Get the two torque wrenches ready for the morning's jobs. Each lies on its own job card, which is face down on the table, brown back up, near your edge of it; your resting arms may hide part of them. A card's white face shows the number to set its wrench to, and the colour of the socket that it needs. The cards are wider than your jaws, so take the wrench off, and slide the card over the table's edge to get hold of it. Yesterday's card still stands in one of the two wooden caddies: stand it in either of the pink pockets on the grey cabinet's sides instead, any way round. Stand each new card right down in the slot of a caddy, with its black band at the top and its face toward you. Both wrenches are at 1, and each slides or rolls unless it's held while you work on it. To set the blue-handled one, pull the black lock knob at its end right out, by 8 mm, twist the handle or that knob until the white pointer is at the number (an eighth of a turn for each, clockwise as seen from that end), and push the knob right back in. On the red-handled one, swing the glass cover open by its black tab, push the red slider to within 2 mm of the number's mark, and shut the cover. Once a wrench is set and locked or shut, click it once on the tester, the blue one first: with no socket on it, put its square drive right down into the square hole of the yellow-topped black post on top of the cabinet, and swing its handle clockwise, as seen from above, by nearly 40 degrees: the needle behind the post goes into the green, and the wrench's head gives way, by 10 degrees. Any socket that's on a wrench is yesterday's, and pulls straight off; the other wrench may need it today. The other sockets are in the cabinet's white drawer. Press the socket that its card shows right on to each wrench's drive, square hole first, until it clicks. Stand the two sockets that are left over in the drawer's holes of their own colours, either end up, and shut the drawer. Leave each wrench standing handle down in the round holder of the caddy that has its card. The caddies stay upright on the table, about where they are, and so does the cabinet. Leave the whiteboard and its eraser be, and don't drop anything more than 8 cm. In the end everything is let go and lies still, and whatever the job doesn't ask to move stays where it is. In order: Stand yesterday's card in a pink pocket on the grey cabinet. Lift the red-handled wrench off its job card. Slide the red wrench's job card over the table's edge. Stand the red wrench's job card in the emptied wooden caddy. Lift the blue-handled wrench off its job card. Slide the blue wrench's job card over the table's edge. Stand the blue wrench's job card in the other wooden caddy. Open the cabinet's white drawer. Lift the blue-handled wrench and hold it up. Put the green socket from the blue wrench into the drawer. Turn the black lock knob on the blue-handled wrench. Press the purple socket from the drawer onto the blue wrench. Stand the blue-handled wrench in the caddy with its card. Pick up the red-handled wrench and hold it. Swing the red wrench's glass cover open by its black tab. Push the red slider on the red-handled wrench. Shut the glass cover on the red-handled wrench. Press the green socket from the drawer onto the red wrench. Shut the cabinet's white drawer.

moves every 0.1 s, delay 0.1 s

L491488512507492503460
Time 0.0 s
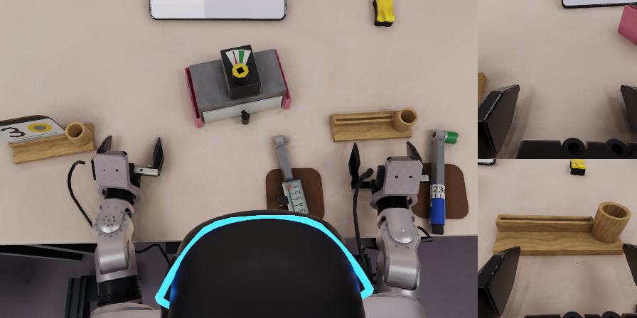C574 R566659299503524597599490499086e553645214 L454665306506522597600502493086e459650222

L481476524513484507460
L472470531516475511460
L467472530516470512476
L465477525512466512489
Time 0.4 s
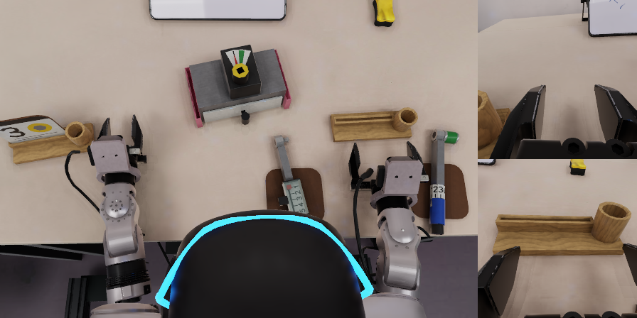C574 R566659299503524597599490499086e553645214 L448658315484507599598509515037e462651229

L463481521510464511500
L463487515505462508500
L465492510502461504500
L470497504498462498500
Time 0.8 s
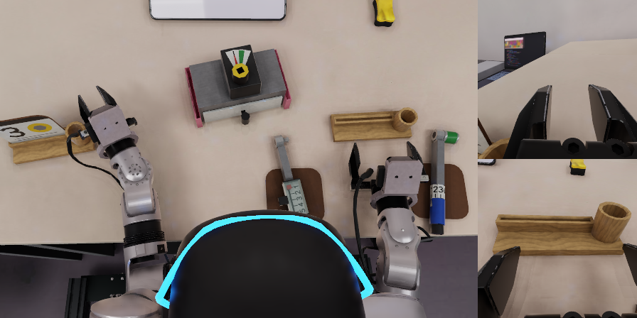C574 R566659299503524597599490499086e553645214 L436651324443492582581515557031e467650244

L475500501497462493500
L483503498496465485500
L490504496496468480500
L500506492496471475500
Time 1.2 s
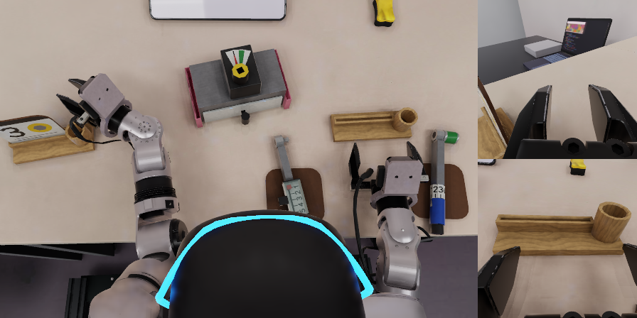C574 R566659299503524597599490499086e553645214 L427649326412501548548508587031e472642259

L505507490497473472500
L512506485497474473500
L515503481497474474500
L509497479497477480500
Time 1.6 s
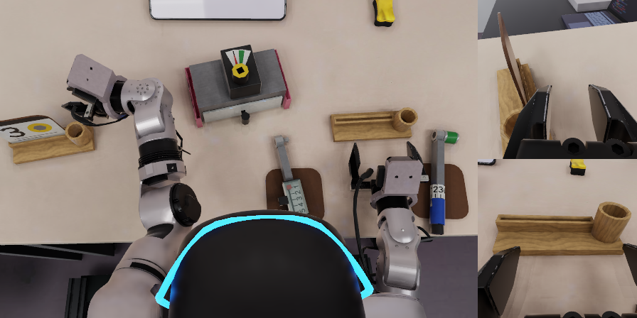C574 R566659299503524597599490499086e553645214 L428650322407532514515500599031e475632269

L501490480498480486500
L489483483500482493500
L482477486502484497500
L488482494502491499500
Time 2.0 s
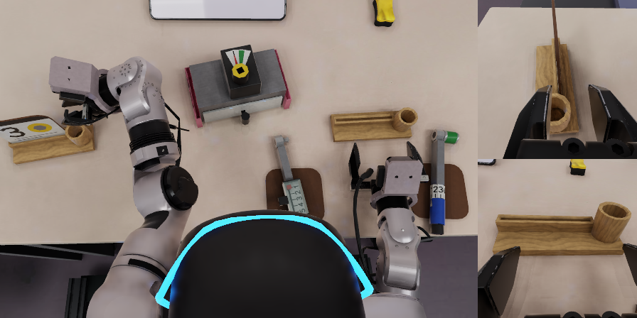C574 R566659299503524597599490499086e553645214 L426647315413548489488502599031e474626273

L497488500
L502491505
L502490506
L502490506501502502500
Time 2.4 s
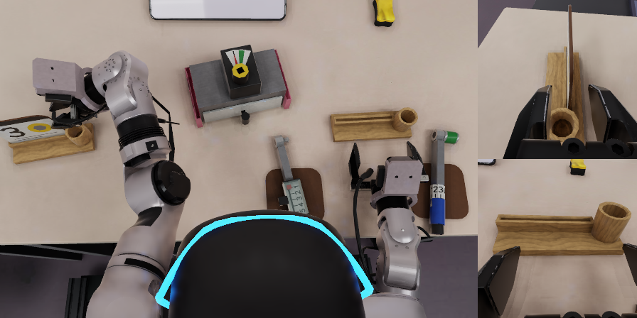C574 R566659299503524597599490499086e553645214 L424646313415550483481502598031e472625274

L502490505501502502500
L501492504
L501494503
L501496502
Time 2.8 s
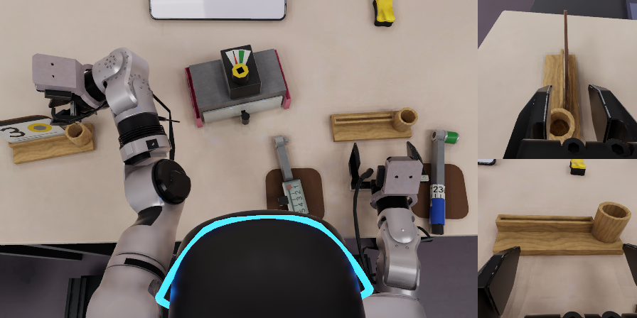C574 R566659299503524597599490499086e553645214 L424644314414549485483501598031e472624274

hold
hold
hold
L493504498
L485507496
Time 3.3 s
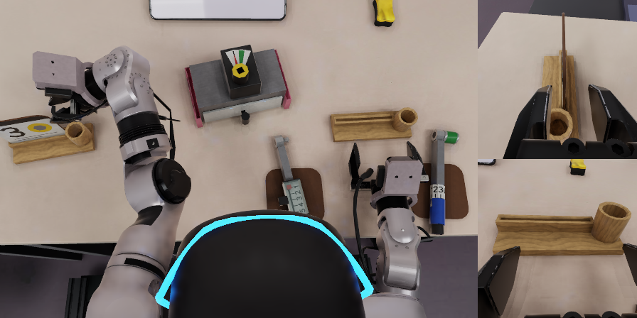C574 R566659299503524597599490499086e553645214 L424643314414548485483500599031e472624274

L480510494
L480513494
L480513494501500500500
L480513494
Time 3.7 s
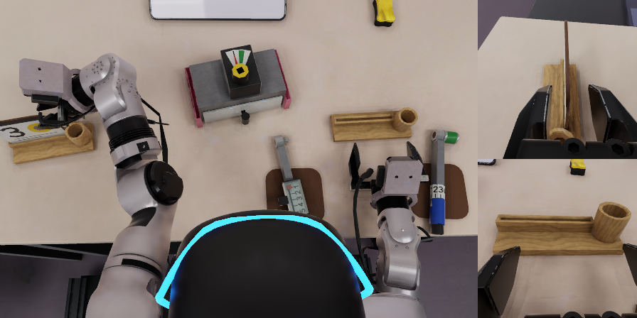C574 R566659299503524597599490499086e553645214 L418646312413547485483501599031e469625274

L488511495
L495507498e501499500
L499505499e503498501
L499502498
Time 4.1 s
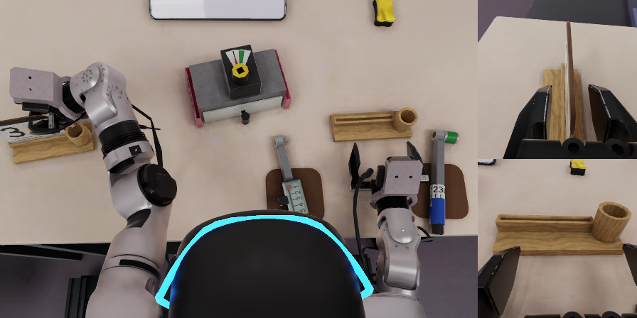C574 R566659299503524597599490499086e553645214 L414648311413548485483500599031e467626273

L498501498500499500469
L499501499500499500469
L499501499500500500483
hold
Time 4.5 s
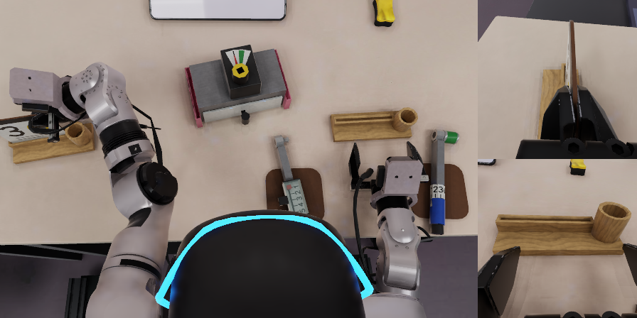C574 R566659299503524597599490499086e553645214 L414649311413548485483500599003e468626273

hold
hold
hold
hold
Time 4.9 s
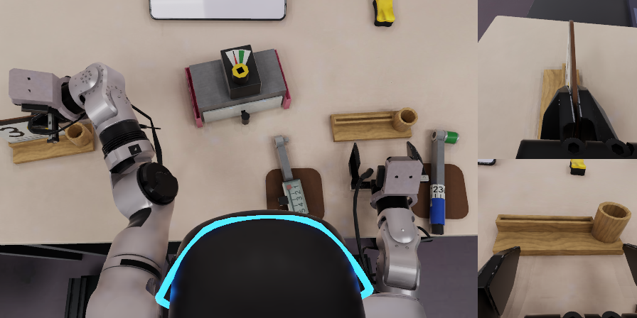C574 R566659299503524597599490499086e553645214 L414649311413548485483500599003e468626273

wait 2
L500490500
L500480500
L500472501
L501468502
L501478502
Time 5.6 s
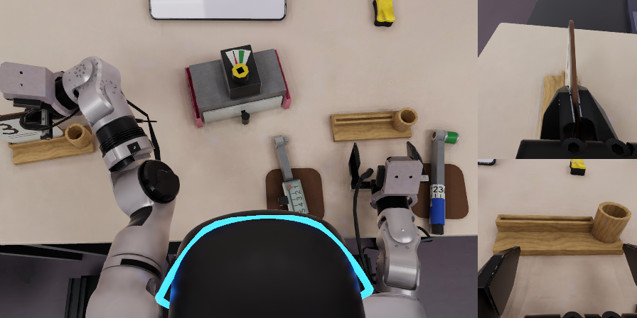C574 R566659299503524597599490499086e553645214 L414643311414548485483500599003e469625274

L500488501
L496489506512500504497
L493484511524500508497
L492481514534500510497
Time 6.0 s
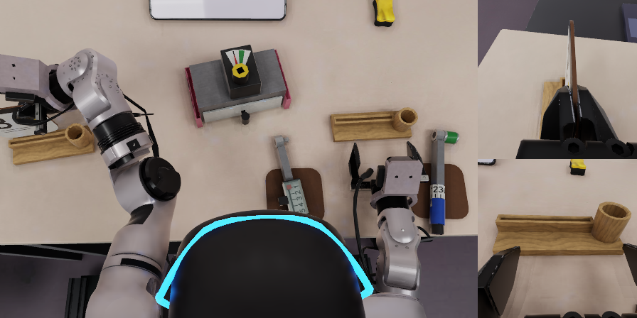C574 R566659299503524597599490499086e553645214 L413638311412547488483494598003e469624274

L494480515537501510497
L496479514540501508497
L498480513542502506497
L500482512542503501497
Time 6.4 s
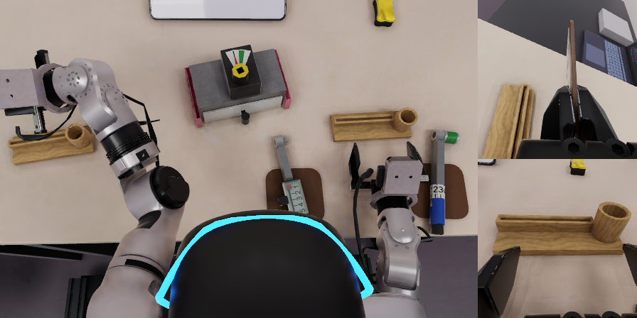C574 R566659299503524597599490499086e553645214 L411633316408538507487453587003e472628272

L501485511542505497497
L503488513540508491497
L505490516539511488497
L511491521534517486497
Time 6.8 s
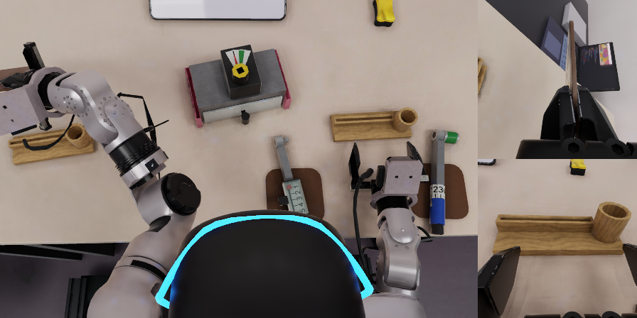C574 R566659299503524597599490499086e553645214 L412628320411534530488418556003e476630271

L517493526530523485497
L528492529520531489497
L537491530513537494497
L546491525502539503497
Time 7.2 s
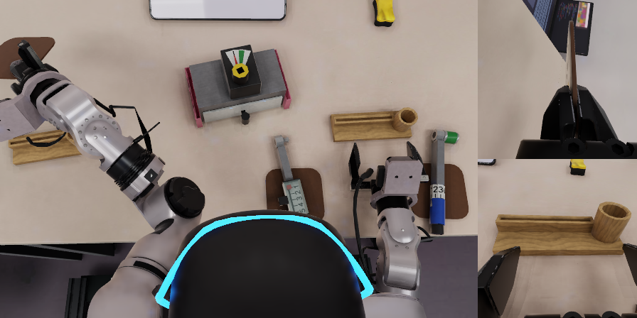C574 R566659299503524597599490499086e553645214 L418626326429533562486407533003e477632269

L551491520495539509497
L553493513490535516497
L555494509488533521497
L554498504486530524497
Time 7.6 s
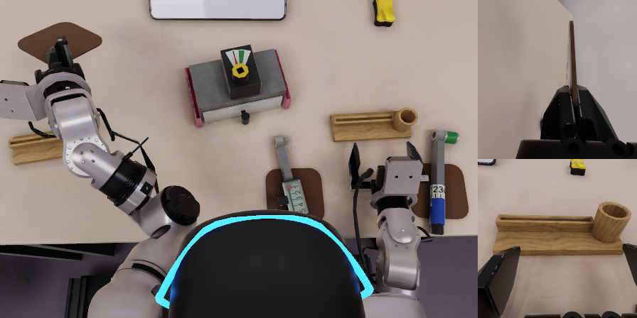C574 R566659299503524597599490499086e553645214 L433626331457534583511410543003e475635267

L553499501485528526497
L551502498485526528497
L550504495485525530497
L548506493486524531497
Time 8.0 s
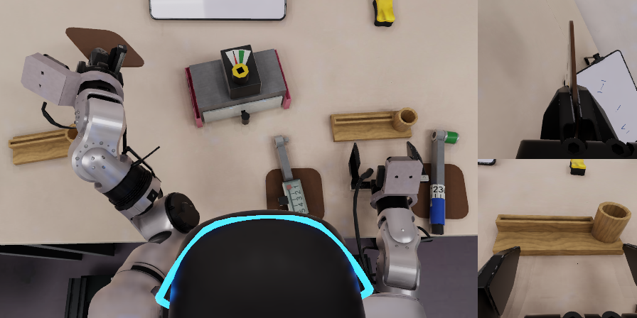C574 R566659299503524597599490499086e553645214 L450627330473541587552430549003e474637265

L546507491487523532497
L542507490489520530497
L536507489490518528497
L532507489492516525497
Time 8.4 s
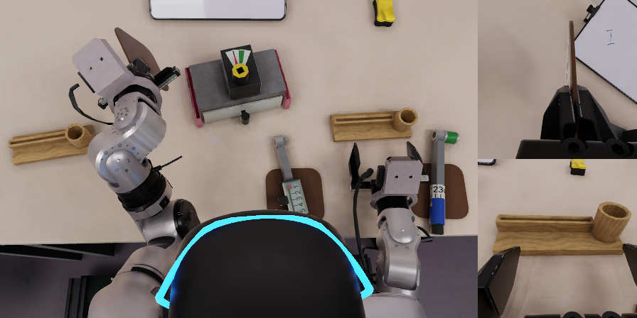C574 R566659299503524597599490499086e553645214 L465630327479546586584463540003e475638264

L529508489493516524497
L527508491494514520497
L526508492495512518497
L524509497496507511497e497503497
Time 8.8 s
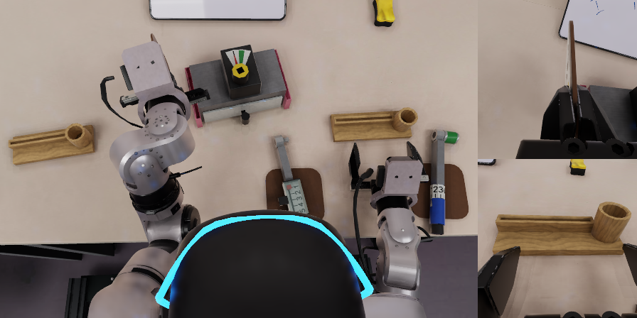C574 R566659299503524597599490499086e553645214 L474633323481548586596492526003e475639263

L523510500498504505497e495504497
L518508502
L510504501499501497497
L503502500
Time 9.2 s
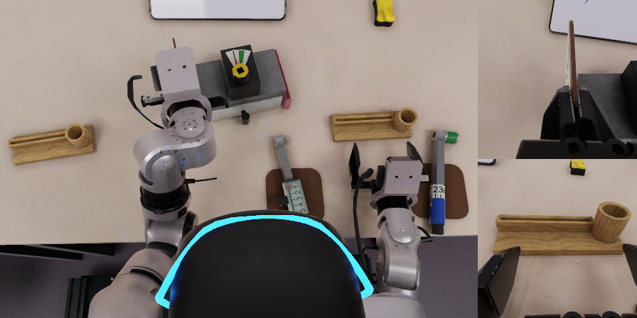C574 R566659299503524597599490499086e553645214 L480636322481548585598501521003e475640262

L501502500
hold
hold
hold
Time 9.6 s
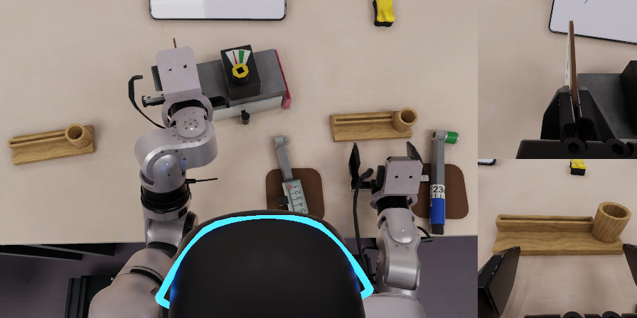C574 R566659299503524597599490499086e553645214 L480636323481548585598501522003e475640262

hold
hold
hold
L502501499
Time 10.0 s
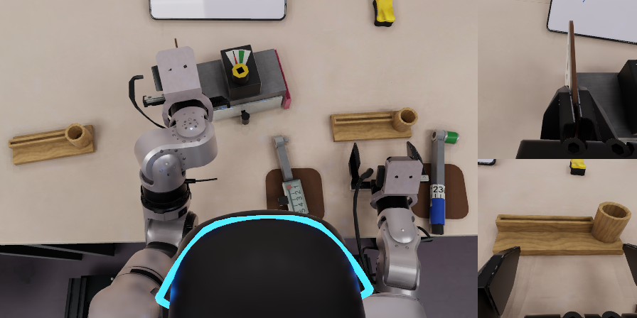C574 R566659299503524597599490499086e553645214 L481636323482549585598500521003e475640262

L505501499500498500497
L506502498
L505502498501497502497
L503501499501498502497
hold
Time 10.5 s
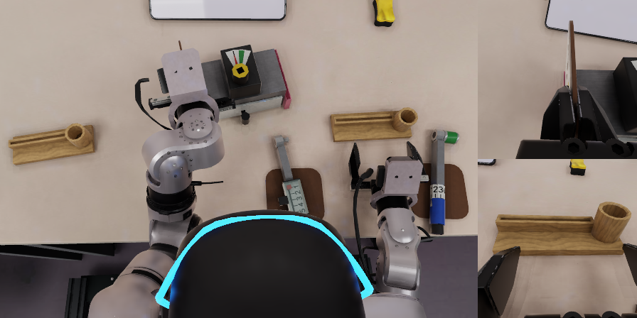C574 R566659299503524597599490499086e553645214 L483637322480549585597499523003e476640262

hold
hold
L499503500
L499505500
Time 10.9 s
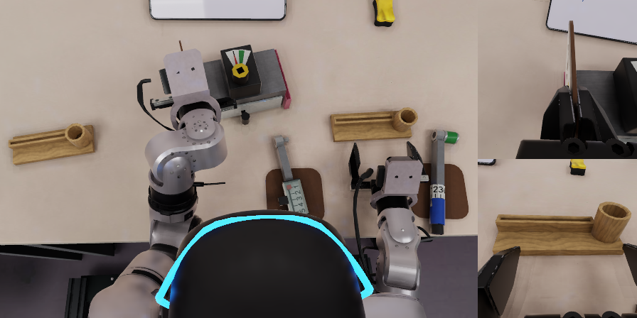C574 R566659299503524597599490499086e553645214 L483637322479548585597499524003e476641261

L500507500
L499507500
L500508500
L500508500
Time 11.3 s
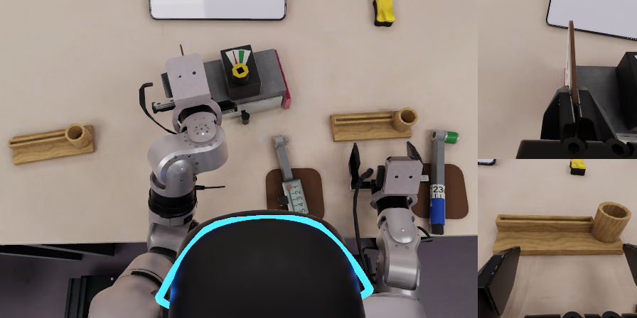C574 R566659299503524597599490499086e553645214 L483639322479549585597499524003e475642260

L499506500
L499506500
L499507501
L499507501
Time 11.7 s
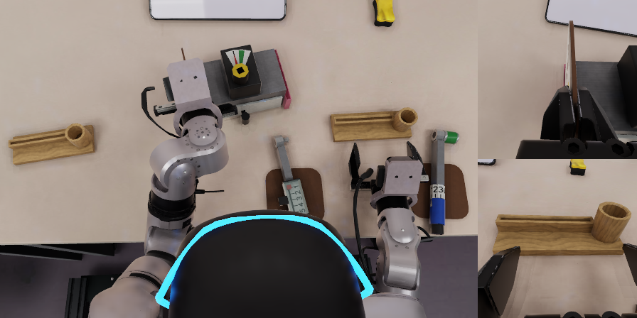C574 R566659299503524597599490499086e553645214 L483642322479548585597499524003e474643259

L499508500
L499510499
L499510499
L499512498
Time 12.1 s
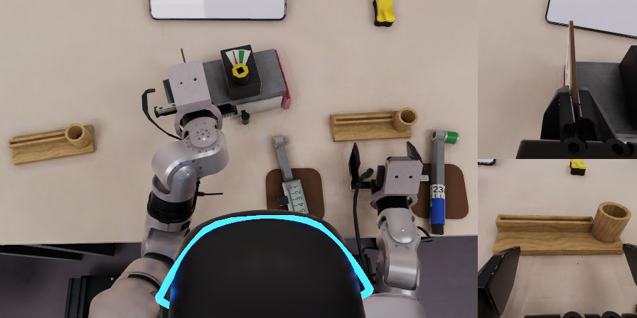C574 R566659299503524597599490499086e553645214 L483643322479547586597498525003e473644258

L499514498
L499514498497500501497
L499514497497500502497
L499515497497500502497
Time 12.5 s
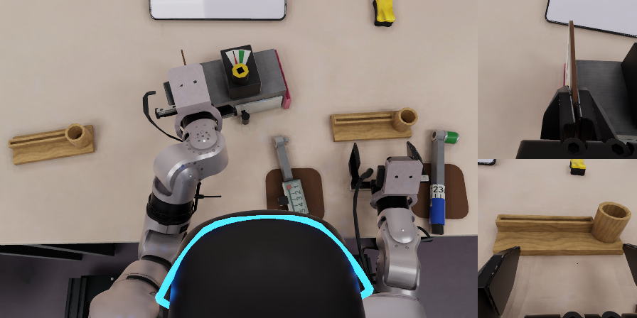C574 R566659299503524597599490499086e553645214 L483645323479546586597498525003e472644257

L500500500500500500497
L500500500
hold
hold
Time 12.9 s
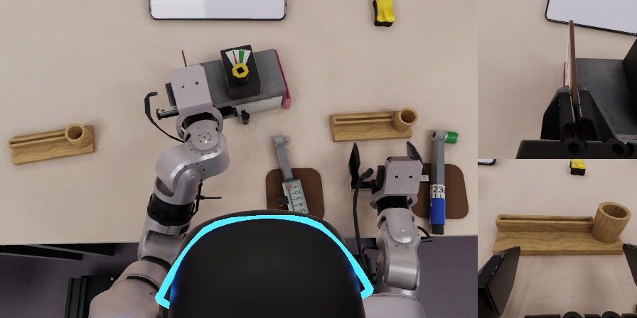C574 R566659299503524597599490499086e553645214 L483645323478546586597499525003e472645256

hold
R482496511501490495463 L500501499500500500523
R465492522502480489463 L500501499500500500523
R451490527503471483476 L500500500500500500517
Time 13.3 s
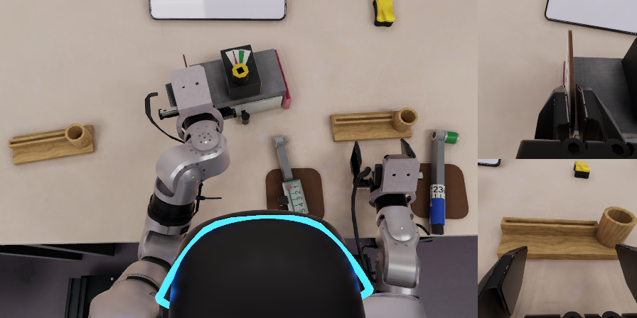C574 R563657301498523597599486505064e554645216 L483646323479546586597498525016e472645256

R446492525502469482494
R444493521503468479500 L500490498
R444493518504468478500 L501481496
R447493512506468476500 L501474495
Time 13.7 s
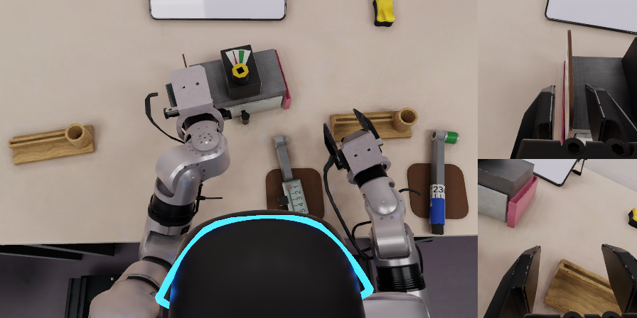C574 R545653310466522592584464540050e561644226 L483644322479546586597499525025e473644257

R449493509507469476500 L500475495
R453495504508470475500 L493480500505500492500
R456496502509470474500 L487485505511500483500
R462499498509471473500 L478490506515502476500
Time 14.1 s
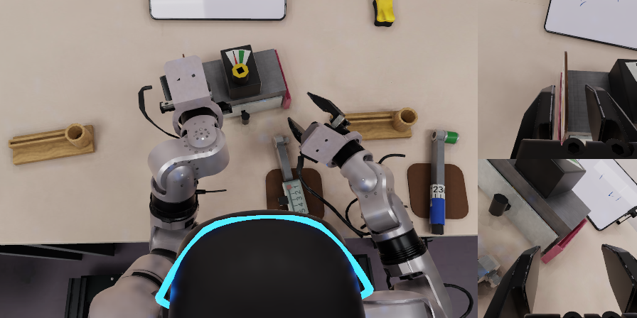C574 R528649314440527575549438561050e566641238 L483636321481544588597493525025e475643258

R465501496509471473500 L475492505518504473500
R470503493509472473500 L471493499518506477500
R472504491510472473500 L469493495519507481500
R477505489511472473500 L467494488518508487500
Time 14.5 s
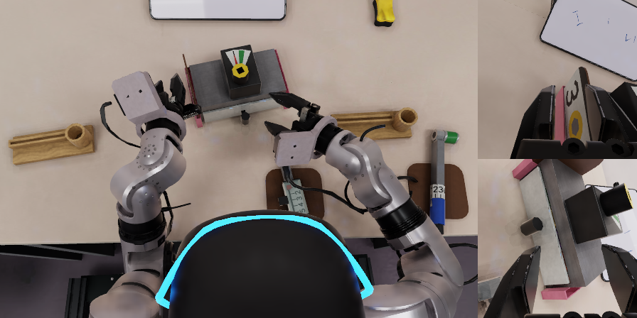C574 R516648313427540555503422562050e568635248 L473636321496532595591463516025e465647249

R480505488511471473500 L465494484517509492500
R485506487510471473500 L464493479515510498500
R489506487510471473500 L462492476514509502500
R493506485510471474500 L461493472512509508500
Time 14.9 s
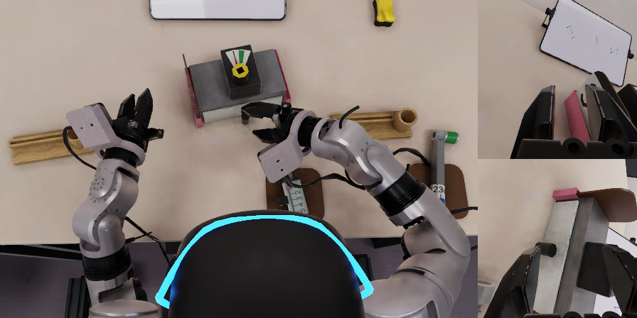C574 R508649308426558533457421543050e568629257 L461638314509516598589455499025e454649234

R496505485509471474500 L460495469510509512500
R501503484508471474500 L458496466507509518500
R504502483506470474500 L457496464505509521500
R510502482503471474500 L462495467503509522500
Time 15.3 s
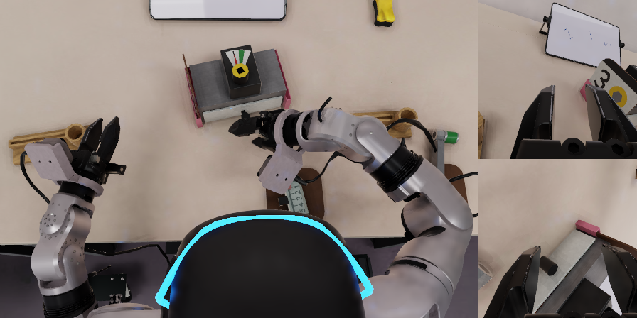C574 R505650302439578515423437511050e566622265 L449639302521510597593468483025e446644220

R514500482500472474500 L466495470501508521500
R520500483495477472500 L471495474499506519500
R526500486492482470500 L474496477498504518500
R529501492490492472500 L482496486500502512500
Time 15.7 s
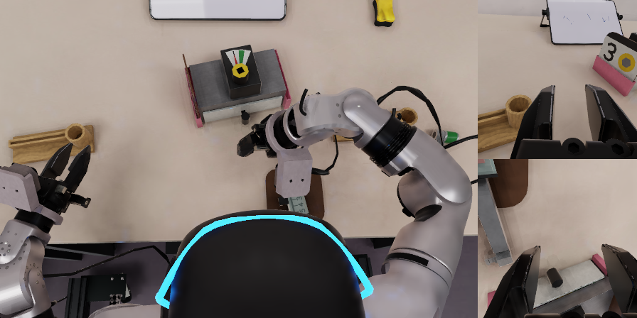C574 R510650296467595498407468481050e562614272 L439639292530517594595489472025e441637211

R529501497491499475500 L487496494501500506500
R527500501493504478500 L491496498501498503500
R525498503494505480500e490477508 L492497498500498502500
R514497504497504488500e493480505 L493496498500498502500
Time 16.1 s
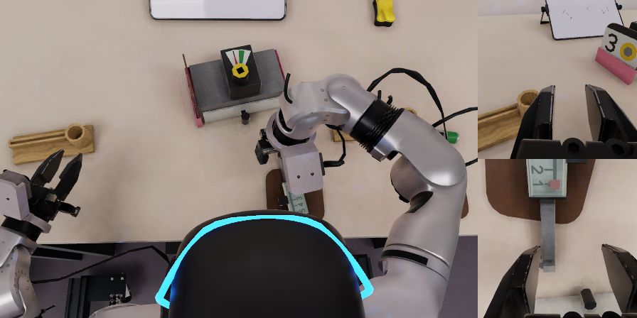C574 R519652295499599488402497478050e558608276 L437639289531518593595494470025e440635210

R507497504499504495500 L493497498
R501498503500503500500 L494498499
R498495505501503502500 L497499499
R497494505501502502500 L498501499
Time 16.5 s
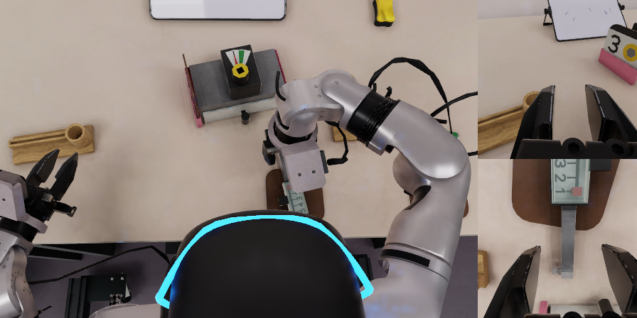C574 R522653294508599485402505479050e556604277 L435638289530518594596496471025e440634209

R497494505501502502500
R497494505
R498496503
R499497502
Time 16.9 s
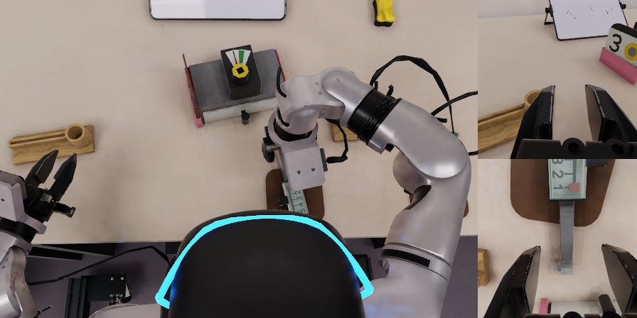C574 R522652295507599485402504481050e556604277 L435638289529519594596496471025e440634209

hold
hold
hold
hold
R502511499500501500485
